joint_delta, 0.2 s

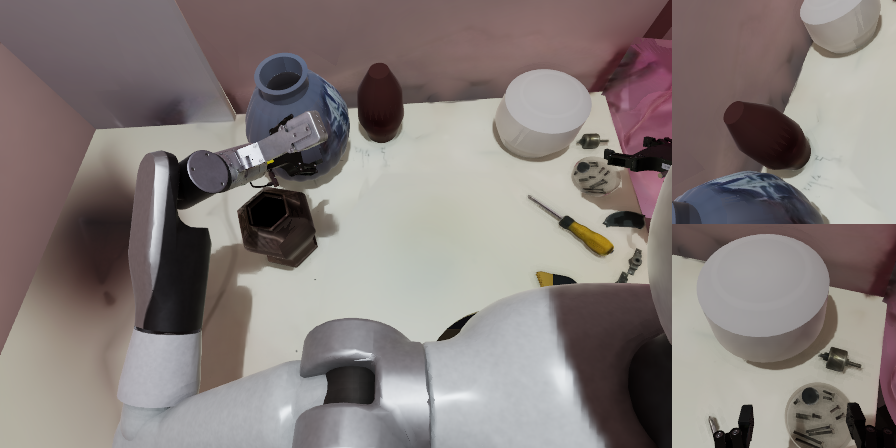R joints -12 60 0 -129 74 46 -24, 431 -249 181, 73 24 -64, 31 -95 0, 69. L joints 21 59 -33 -115 -9 15 -62, 418 342 256, 64 -46 -62, -77 -37 -52, 69. Camera 5 206 844, 39 12 -91, 3 -99 -11

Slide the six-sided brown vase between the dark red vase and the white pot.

L510504459551501453465500
